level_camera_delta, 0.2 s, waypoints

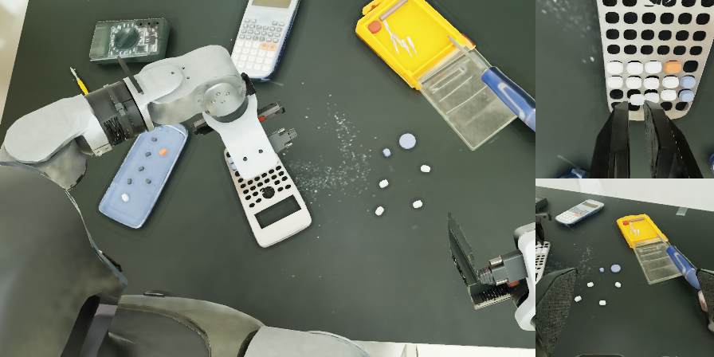R 79 540 154, -27 27 92, 96 2 28, 82. L -200 682 308, -2 100 -1, -91 -2 -41, 9. Camera 702, -24 91 34, 97 25 0

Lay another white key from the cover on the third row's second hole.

R500500500 L504497500501501498495
